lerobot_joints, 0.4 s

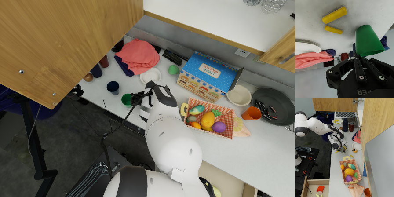R joints -17 33 41 -124 78 147 -130, 506 356 276, 4 83 -56, -97 16 17, 3. Camera 279 62 1053, 31 24 -92, 61 -79 0
{"j1.pos": -16.8, "j2.pos": 33.2, "j3.pos": 40.6, "j4.pos": -124.5, "j5.pos": 78.1, "j6.pos": 147.2, "j7.pos": -129.7, "grip.pos": 4}

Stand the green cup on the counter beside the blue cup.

{"j1.pos": -17.1, "j2.pos": 32.5, "j3.pos": 40.8, "j4.pos": -125.2, "j5.pos": 78.2, "j6.pos": 147.3, "j7.pos": -130.1, "grip.pos": 32}
